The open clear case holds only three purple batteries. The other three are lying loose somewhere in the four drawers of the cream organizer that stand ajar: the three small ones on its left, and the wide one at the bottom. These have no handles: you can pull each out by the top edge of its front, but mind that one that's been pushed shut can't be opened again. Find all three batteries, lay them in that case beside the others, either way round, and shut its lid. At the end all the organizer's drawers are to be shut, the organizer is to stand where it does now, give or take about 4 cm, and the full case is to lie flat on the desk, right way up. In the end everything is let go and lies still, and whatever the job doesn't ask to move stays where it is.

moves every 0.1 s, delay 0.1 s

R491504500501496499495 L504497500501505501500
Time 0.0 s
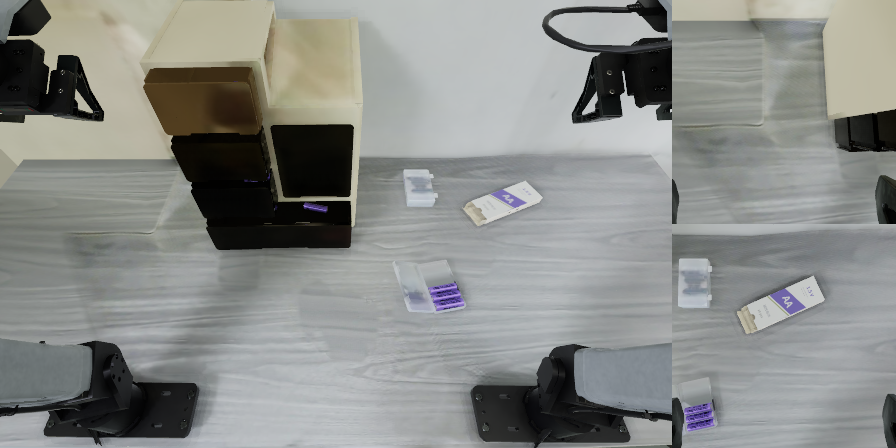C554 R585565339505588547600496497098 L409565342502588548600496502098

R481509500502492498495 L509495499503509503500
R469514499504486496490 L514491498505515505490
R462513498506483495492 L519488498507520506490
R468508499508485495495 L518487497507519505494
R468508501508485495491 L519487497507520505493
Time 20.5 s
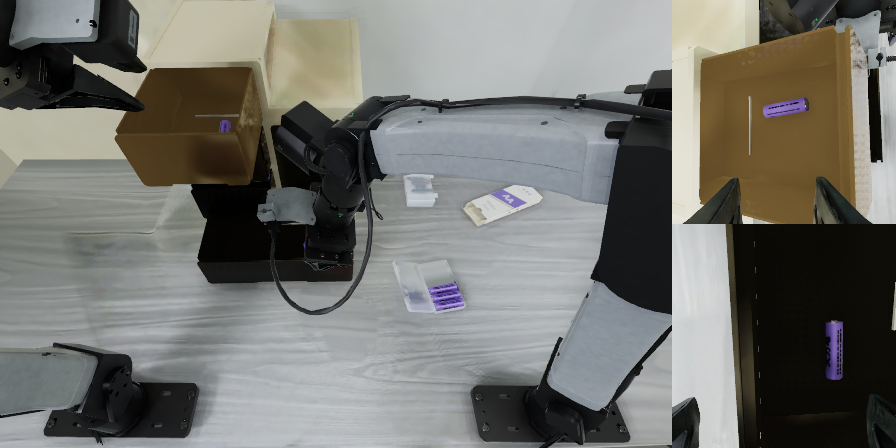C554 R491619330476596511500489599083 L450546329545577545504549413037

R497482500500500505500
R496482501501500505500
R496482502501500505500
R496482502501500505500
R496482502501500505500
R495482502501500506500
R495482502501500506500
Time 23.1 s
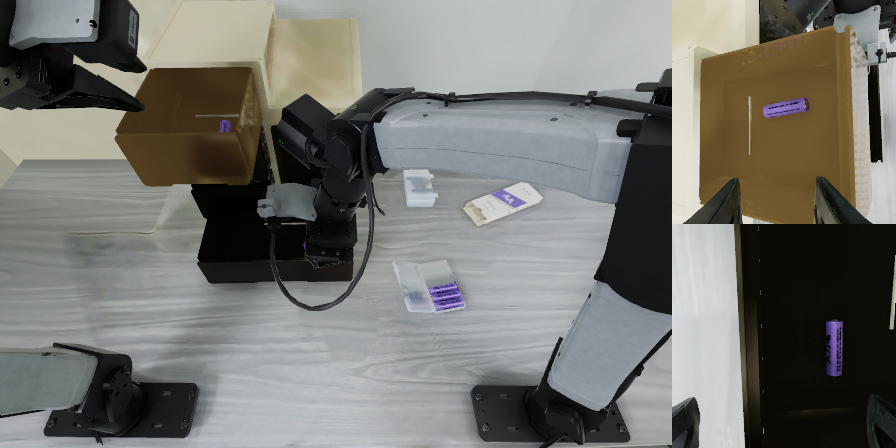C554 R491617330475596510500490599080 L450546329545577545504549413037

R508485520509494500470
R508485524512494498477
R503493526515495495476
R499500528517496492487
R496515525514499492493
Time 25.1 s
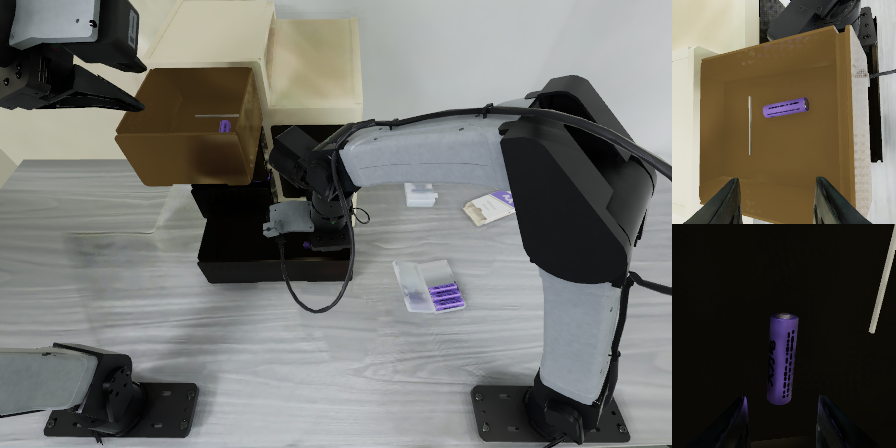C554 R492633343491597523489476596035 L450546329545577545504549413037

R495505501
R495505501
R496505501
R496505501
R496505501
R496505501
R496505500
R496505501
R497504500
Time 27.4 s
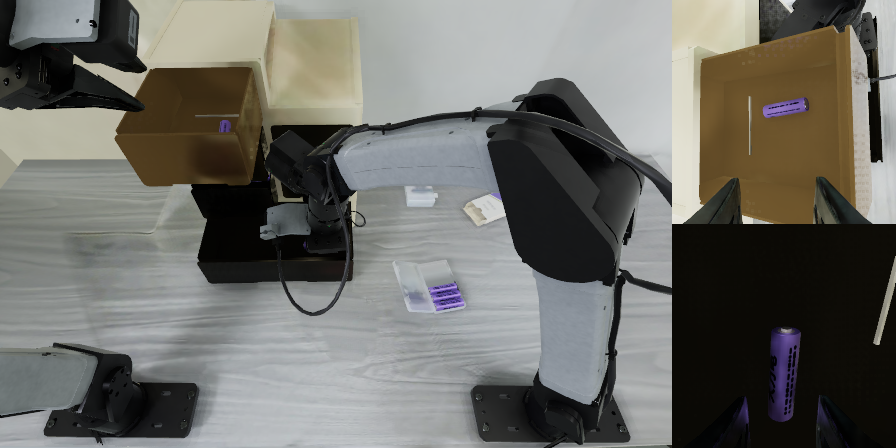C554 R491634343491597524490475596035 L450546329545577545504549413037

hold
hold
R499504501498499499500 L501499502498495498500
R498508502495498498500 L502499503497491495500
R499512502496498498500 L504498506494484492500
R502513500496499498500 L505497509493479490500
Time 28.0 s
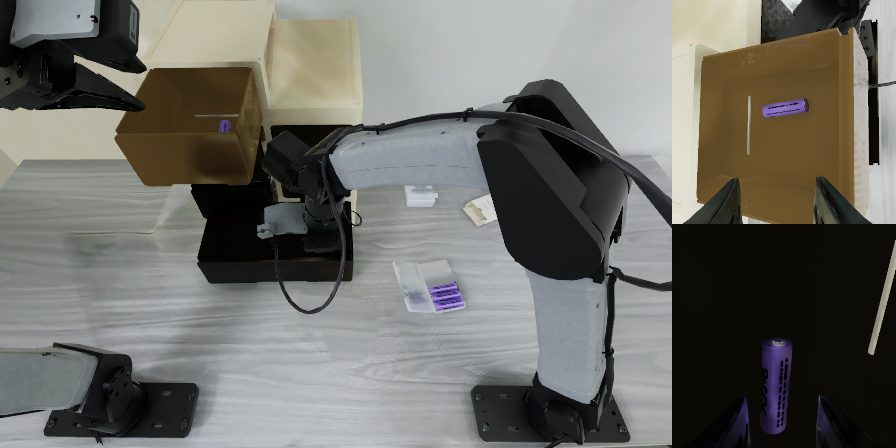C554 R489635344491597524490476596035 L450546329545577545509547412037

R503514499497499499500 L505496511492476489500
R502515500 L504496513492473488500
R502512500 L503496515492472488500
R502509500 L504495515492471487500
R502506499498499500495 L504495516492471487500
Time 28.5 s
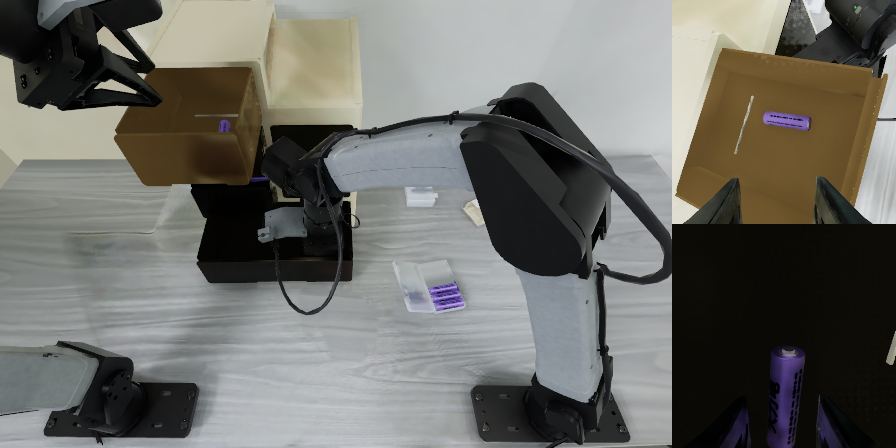C554 R489638344493597522489477597035 L452546331543577547536533413037

R502504499498499500495 L504494516492471487500
R502504499498499500492 L504493516493470487500
R503504500498499500492 L504491516494470486500
R504495499499499501492 L503490516495470486500
R505487498501499503492 L503490517495470486500
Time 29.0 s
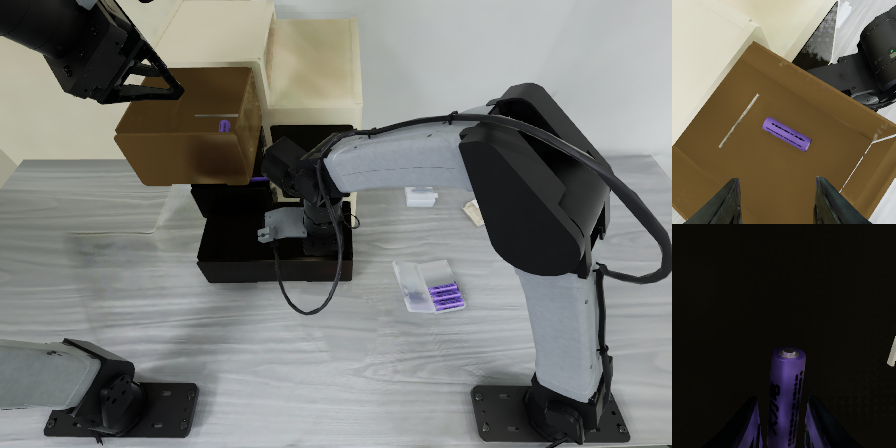C554 R489638344493597522489477597023 L454548335539579548565514425037

R506475496502498504492 L504491517494471486500
R508463495503498506492 L505492516494471486500
R509450495503498507493 L504493515494472487500
R510445495503498507494 L503494514495473487500
R511458493501498505495 L501493512497478490500
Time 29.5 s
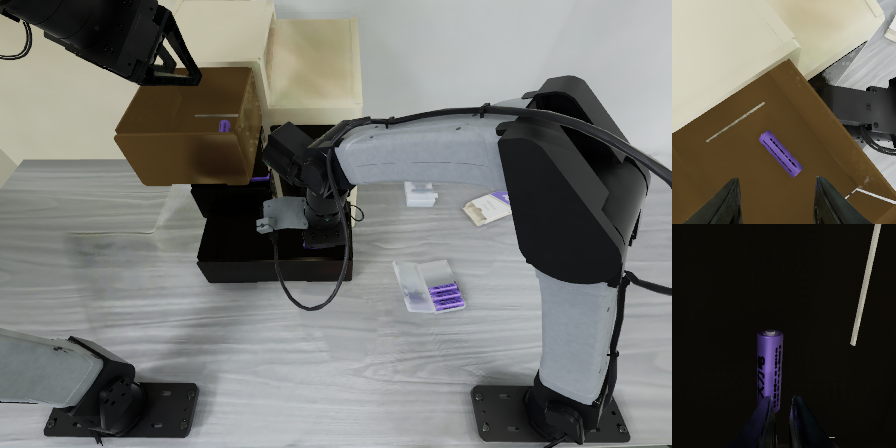C554 R489629344488596526490472596009 L456548339535579550585495448037

R515460492499499502495 L501494511497479491500
R519458491 L502495511497480491500
R519457492 L502496510497481491500
R530461490497500499500 L502498509496482492500
R540469488496501497500 L502498508497482492500
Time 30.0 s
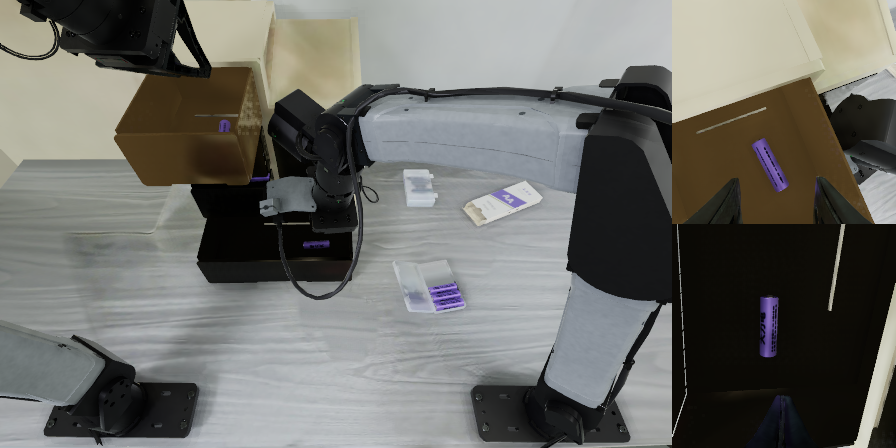C554 R493616341486595527490472595000 L457549341533580550593481469037

R549477485495501495500 L502499508496482492500
R541483486495501496500 L500498507498486494500
R544491483495500495500 L500504507497488497500
R546498481494499495500 L500508506496489499500
R553501480493499494500 L500513505494489500500
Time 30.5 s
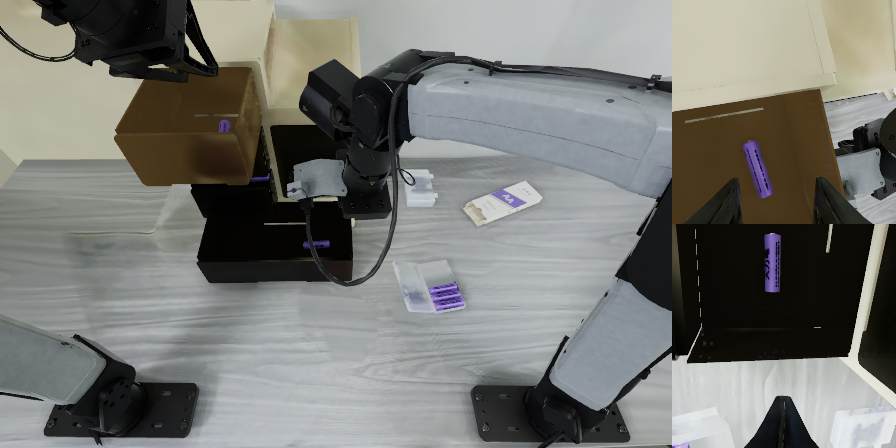C554 R506608339491596525492475596000 L458551342532581549595471485037

R543499483495499496500 L500513504495491501500
R541500484495498496500 L499518503494493504500
R542504483495497496500 L499522502493495506500
R549507481493497495500 L499525501491497507500
R541505483494498496500 L498522501493497507500
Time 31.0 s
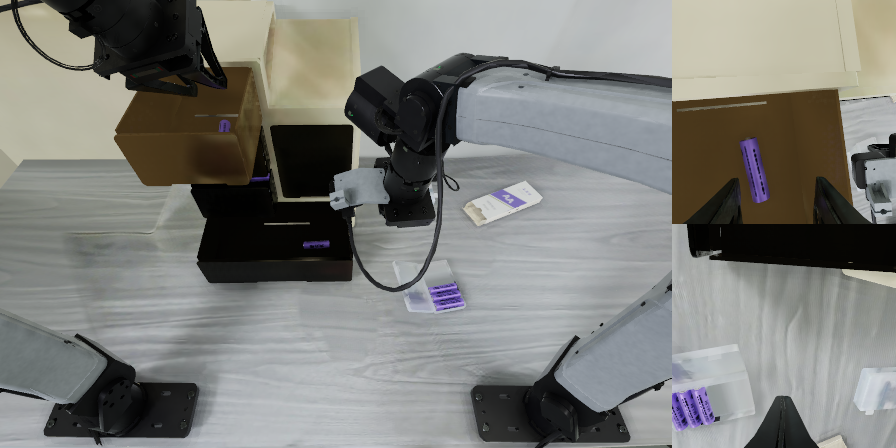C554 R522610336498598520492480598000 L458557343529585543595470494037

R538507483494496496500 L498520501494498507500
R539512482494496496500 L498519500495498506500
R545516479493495495500 L498520500495498506500
R537512483494496497500 L498517500496498506500
R532515485494495496500 L498515501498498505500
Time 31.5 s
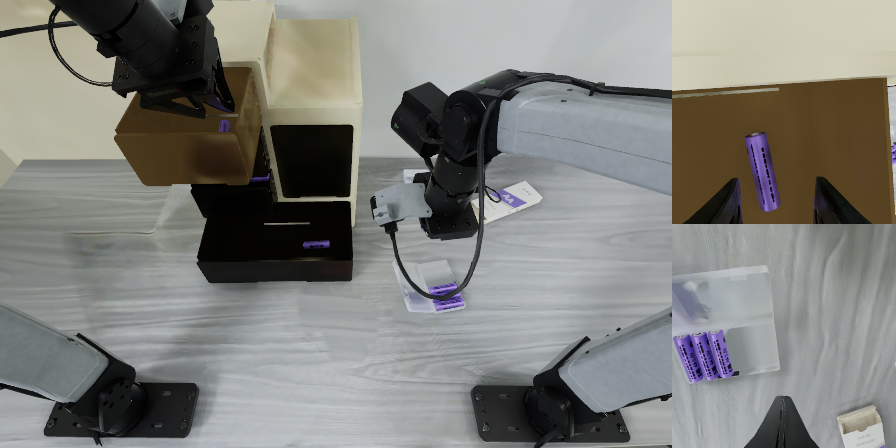C554 R537615332504599514491487599000 L459564342525590535597474497037

R530520485494494495500 L498514502499498505500
R532525484493494494500 L498514502500498504500
R527520486495495495500 L498508503502498504500
R518517490497495496500 L498502504503498503500
R511516492497495497500 L498497503504498502500
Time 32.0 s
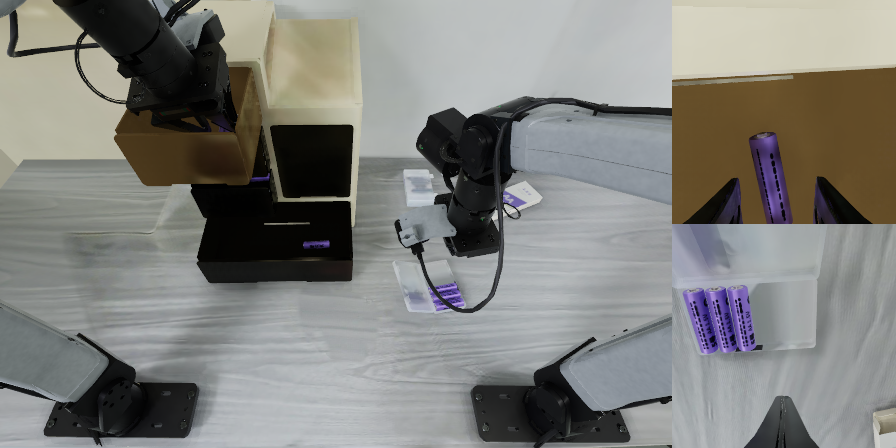C554 R547623328510599507486495599000 L459570342522593530597477498037

R509516493497496497500 L498496503504498502500
R509516492496497497500 L498496503504498502500
R508513492496498497500 L498496503504498502500
R507512491497498498500 L497497502504498502500
R505511491497499498500 L497497502504498502500
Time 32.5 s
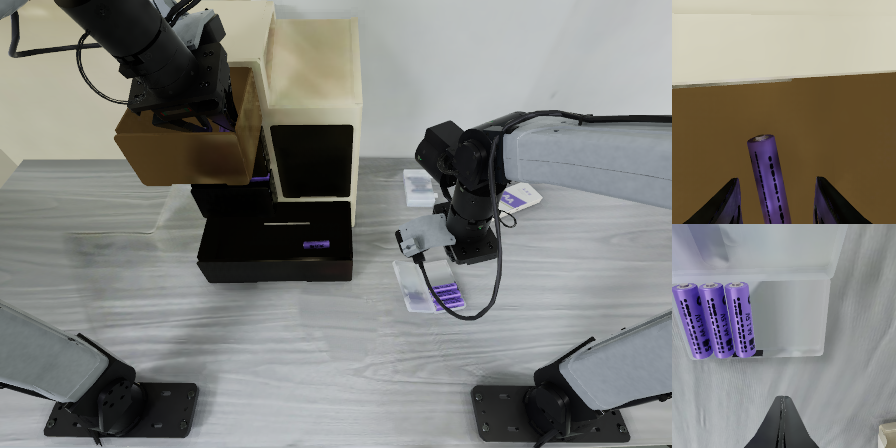C554 R548627328512599507483495598000 L459570342522593530597477498037

R504512490497499499500 L497497502504498502500
R503513490497499499500 L497496502504498502500
R502513490497499499500 L497495502504498502500
R502511490496499499500 L497495501504498502500
R503508490496499499500 L497495501504498502500
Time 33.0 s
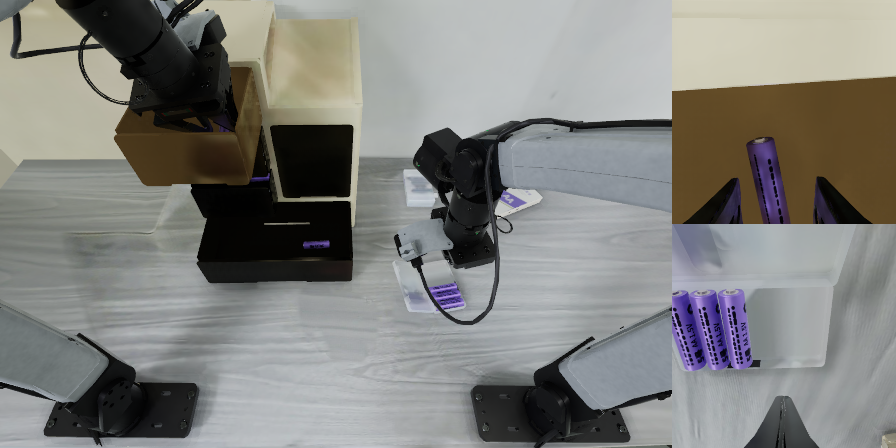C554 R547630329512599507482495598000 L459571342522593530597477498037

R504506490497500499500 L497496501504498502500
R505504489497500499500 L497495501504498502500
R505504488496500498500 L497495501504498503500
R505504488496500498500 L497495501504499503500
R505504489496500498500 L497496501503498502500
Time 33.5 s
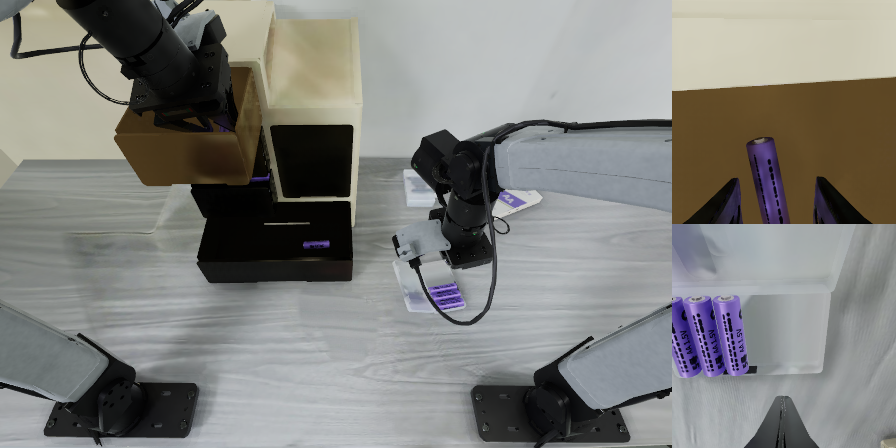C554 R547631329512599508482495598000 L459571342522593530597477498037

R506504489496500498500 L496495502503498502500
R506504489496500498500 L496495501503498502500
R506503489496500498500 L496495501503498502500
R506503489496500499500 L497495501503498502500
R506503489496500499500 L496495501503498502500
R506503489496500499500 L496495502503498502500
R506503489496500499500 L496495502503498502500
R506503489496500499500 L496495501503498502500
R505503489497500499500 L497495501503499502500
R504502491497500499500 L497495501503499502500
R502500494 L496495501503498502500
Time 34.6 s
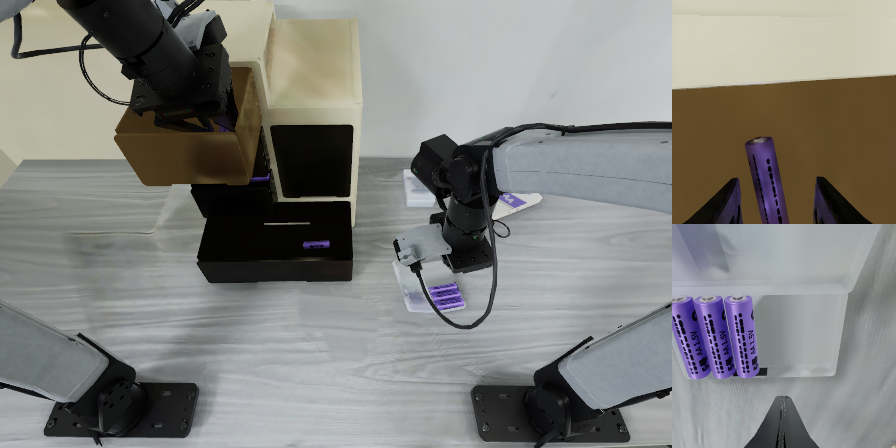C554 R548632327513599505482497598000 L459571342522593530597477498037

R501498497 L496495501503498502500
R501498498 L496495501503498502500
R501498498 L496495501503498502500
R501498498 L496495501503498502500
R501498498 L496495501503498502500
R501498498 L496495501503498502500
R500498498 L496496501503498502500
R500498499 L497495501503499502500
L498496501503499502500
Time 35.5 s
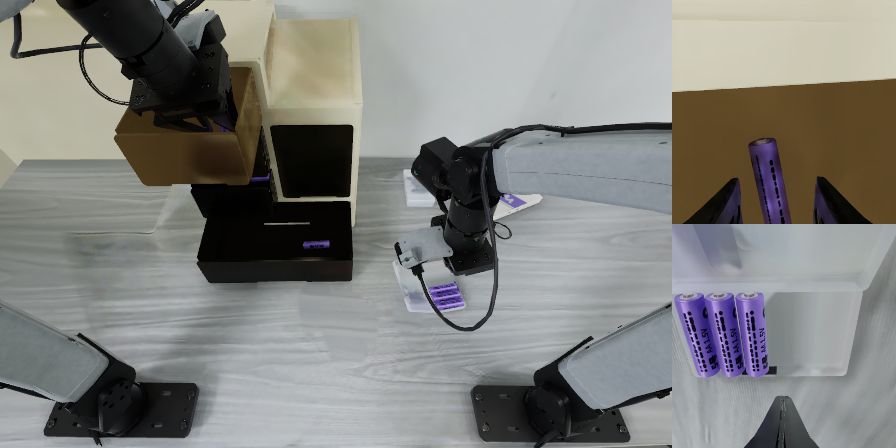C554 R548632326514599504482499598000 L459571343521593531598478499037

L498495500503499501500
R499498500 L499495500
R499498500 L499496500
L499496500
L499496500
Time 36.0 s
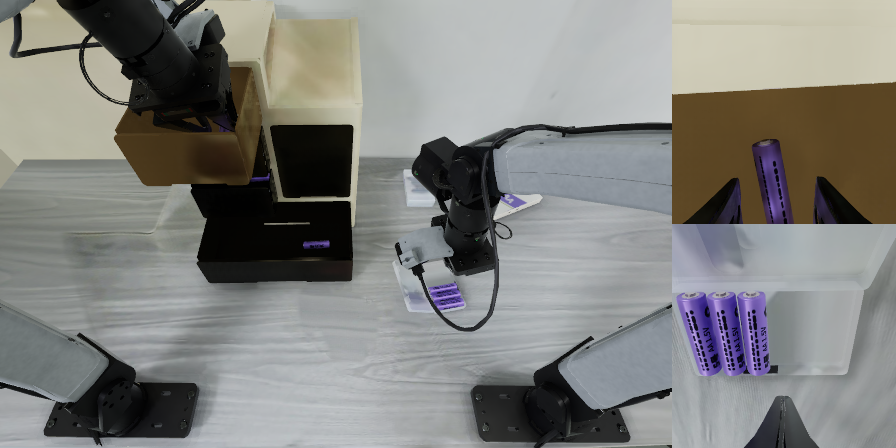C554 R548632326514599504482498598000 L459571343520593532598479500037

L499496500
L499496500
L499496500
L500497500
hold
